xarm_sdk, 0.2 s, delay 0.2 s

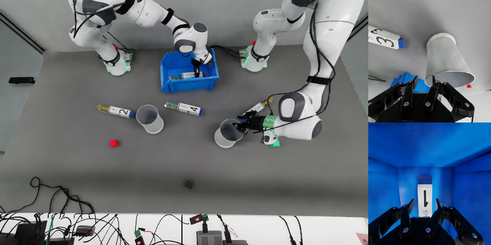R 109 82 58, 1 -2 -100, 100 8 1, 66. L 515 297 163, -38 -52 -76, 82 -58 -1, 47. Camera 801 35 941, -34 -4 -94, 0 100 -4
right.set_servo_cartesian([109.1, 82.0, 58.1, 179.6, 1.4, 94.4])
right.set_gripper_position(628)
left.set_servo_cartesian([514.5, 296.8, 163.2, -178.9, 40.4, 55.4])
left.set_gripper_position(449)

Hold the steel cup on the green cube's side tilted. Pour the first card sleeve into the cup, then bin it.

right.set_servo_cartesian([108.3, 82.4, 24.7, 179.6, 0.2, 94.3])
right.set_gripper_position(633)
left.set_servo_cartesian([516.0, 292.3, 159.0, -179.9, 39.8, 55.3])
left.set_gripper_position(59)
